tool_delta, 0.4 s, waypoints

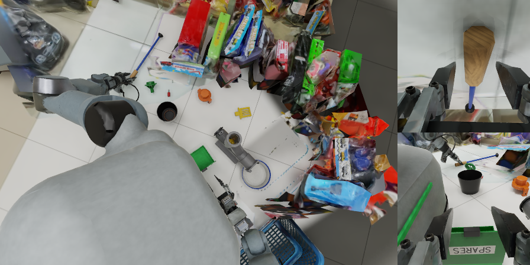R 57 940 -59, -54 31 79, 82 0 57, 44. L -404 1174 544, 33 76 56, -86 0 51, 45. Camera 1191, 0 99 16, 100 0 0

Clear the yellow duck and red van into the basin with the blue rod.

R500500500500500500501 L502499500501500501455
